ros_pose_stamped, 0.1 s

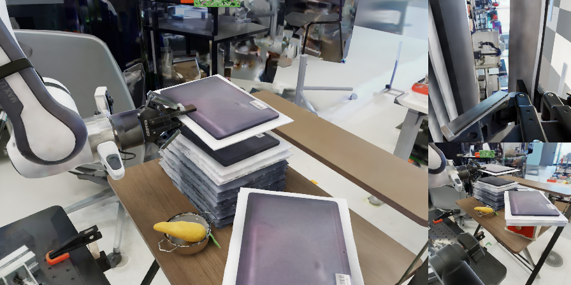R 601 162 233, 99 -14 7, -7 -4 100, 13. Camera 240 -432 572, 50 70 -51, 81 -58 0
pose: {position: {x: 0.6010, y: 0.1620, z: 0.2334}, orientation: {x: 0.528, y: 0.433, z: 0.493, w: 0.539}}
gripper: {position: 0.0129}

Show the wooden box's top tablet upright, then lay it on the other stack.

pose: {position: {x: 0.6158, y: 0.1736, z: 0.1962}, orientation: {x: 0.541, y: 0.490, z: 0.454, w: 0.511}}
gripper: {position: 0.0002}
